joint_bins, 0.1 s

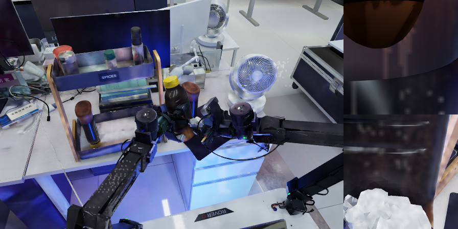R joints 57 69 58 -9 14 5, 253 13 273, 69 64 -35, 68 -73 0, 44. L joints -32 62 47 16 16 162, 304 67 331, 67 -75 0, 70 63 -34, 56. Camera -286 236 867, 71 -17 -69, -24 -97 0

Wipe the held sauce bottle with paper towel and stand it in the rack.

128 130 128 130 128 128 0 129 128 128 128 130 128 46
